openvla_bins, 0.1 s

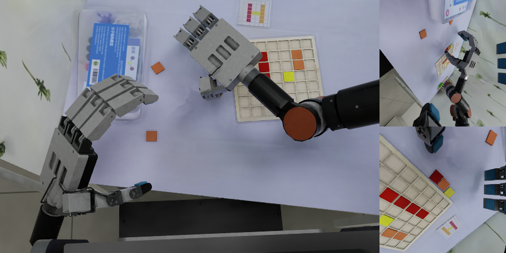R 51 -136 938, 23 12 97, 19 97 -16, 109, tips -102 -43 147, -142 -172 142, -114 -190 139, -85 -206 136. L -96 58 736, 76 -1 65, -4 -100 3, 141, tips -105 37 147, -155 202 129, -125 219 128, -94 233 128. Camera 907, 0 -28 -96

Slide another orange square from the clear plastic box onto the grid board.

109 184 110 114 118 103 203 128 128 128 128 128 128 127 127 128 128 127 128 128 128 128 128 128 128 249 128 128 128 128 128 128 128 128 128 128 128 128
